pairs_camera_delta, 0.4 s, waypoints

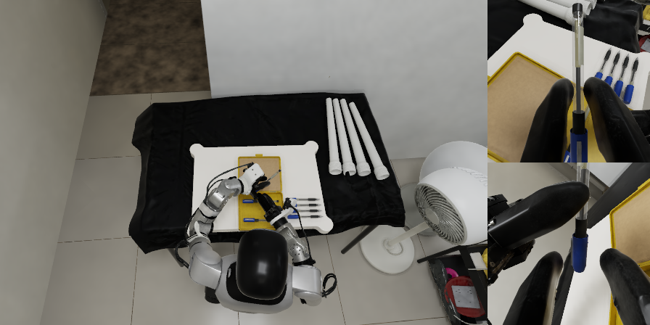R 67 120 1059, -50 -76 41, 48 15 87, 28. L 79 66 1055, 78 -10 62, 47 75 -47, 7. Camera 1155, 2 -48 -88

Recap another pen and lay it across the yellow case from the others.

R: position x=-14 y=-19 z=+12 rotation rx=-0.3 ry=-0.3 rz=+0.2 grip=+1 | L: position x=+0 y=+0 z=+0 grip=-7
